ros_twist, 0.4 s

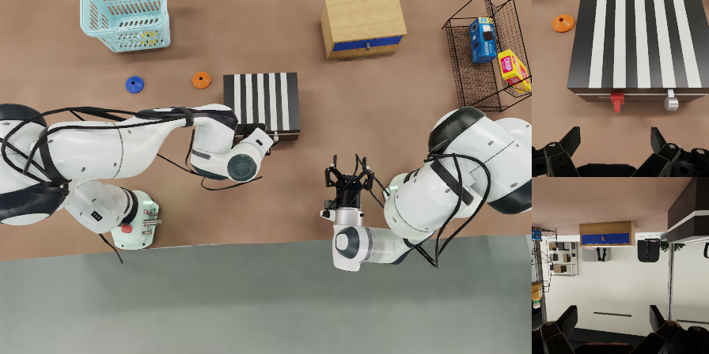R 94 -262 228, 99 -15 0, 15 99 0, 89. L 164 64 169, 42 -1 -91, -2 -100 0, 89. Camera -156 16 1217, 20 0 -98, -6 -100 -1

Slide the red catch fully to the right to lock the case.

right_twist: {linear: {x: 0.000, y: 0.000, z: 0.000}, angular: {x: 0.00, y: 0.00, z: 0.00}}
right_gripper: {position: 0.089}
left_twist: {linear: {x: 0.001, y: 0.000, z: 0.000}, angular: {x: 0.00, y: 0.00, z: 0.00}}
left_gripper: {position: 0.089}
